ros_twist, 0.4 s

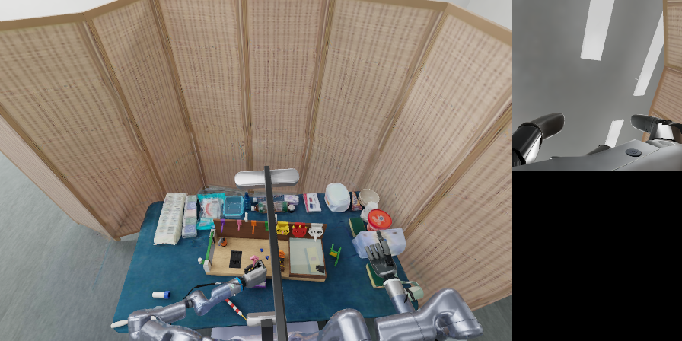R 320 -452 397, 54 2 84, 82 -23 -52, 68, tips -16 86 133, -23 146 135, -28 81 85, -45 82 78, -63 85 73. L 360 29 117, 78 6 -63, -1 -99 -10, 12, tips -6 95 114, 14 113 143, 16 84 79, 34 90 74, 51 88 66. Camera -105 22 1252, 69 -2 -73, -5 -100 -2

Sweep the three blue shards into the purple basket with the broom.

right_twist: {linear: {x: 0.000, y: 0.000, z: 0.000}, angular: {x: 0.00, y: 0.00, z: 0.00}}
right_gripper: {position: 0.073}
right_thumb: {thumb_x: 0.000, thumb_y: 0.000, thumb_z: 0.000}
right_index: {index_x: 0.000, index_y: 0.000, index_z: 0.000}
right_middle: {middle_x: 0.000, middle_y: 0.000, middle_z: 0.000}
right_ring: {ring_x: 0.000, ring_y: 0.000, ring_z: 0.000}
right_little: {little_x: 0.000, little_y: 0.000, little_z: 0.000}
left_twist: {linear: {x: 0.113, y: -0.054, z: -0.002}, angular: {x: 0.03, y: -0.02, z: -0.31}}
left_gripper: {position: 0.000}
left_thumb: {thumb_x: 0.000, thumb_y: 0.000, thumb_z: 0.000}
left_index: {index_x: 0.000, index_y: 0.000, index_z: 0.000}
left_middle: {middle_x: 0.000, middle_y: 0.000, middle_z: 0.000}
left_ring: {ring_x: 0.000, ring_y: 0.000, ring_z: 0.000}
left_little: {little_x: 0.000, little_y: 0.000, little_z: 0.000}
